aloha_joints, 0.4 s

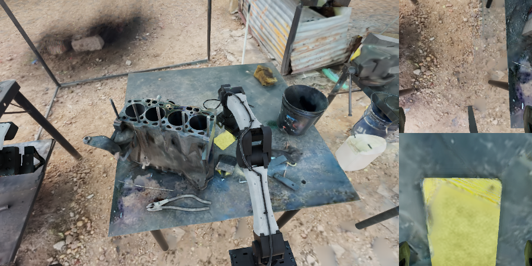R joints 2 148 143 -81 6 57, 512 -311 49, 8 -10 -99, -83 -56 -1, 93. L joints 13 76 99 -83 7 11, 275 353 308, 50 -1 -87, 0 -100 1, 98. Camera -90 -86 799, 63 -9 -77, -14 -99 0
[0.223, 1.328, 1.721, -1.455, 0.120, 0.198, 1.00, 0.033, 2.585, 2.497, -1.408, 0.102, 1.000, 0.95]

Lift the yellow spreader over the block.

[0.223, 1.328, 1.721, -1.455, 0.120, 0.198, 1.00, 0.024, 2.626, 2.437, -1.315, 0.112, 1.000, 0.95]
